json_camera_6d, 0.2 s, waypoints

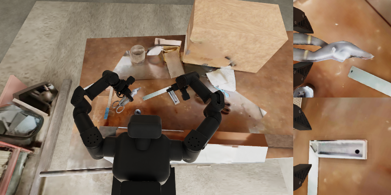R 223 -75 1445, -10 8 99, -91 39 -12, 74. L -155 3 1399, 4 35 93, 74 62 -27, 62. Camera 1324, 0 -47 -88
{"right": {"position": [0.223, -0.075, 1.445], "rotation": [0.400, 0.916, -0.031, -0.911, 0.394, -0.124], "gripper": 0.074}, "left": {"position": [-0.155, 0.003, 1.399], "rotation": [0.673, -0.701, 0.237, 0.739, 0.619, -0.267], "gripper": 0.062}}

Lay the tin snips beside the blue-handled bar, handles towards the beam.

{"right": {"position": [0.223, -0.075, 1.445], "rotation": [0.401, 0.916, -0.031, -0.910, 0.395, -0.124], "gripper": 0.074}, "left": {"position": [-0.172, 0.014, 1.396], "rotation": [0.352, -0.864, 0.361, 0.936, 0.319, -0.150], "gripper": 0.041}}
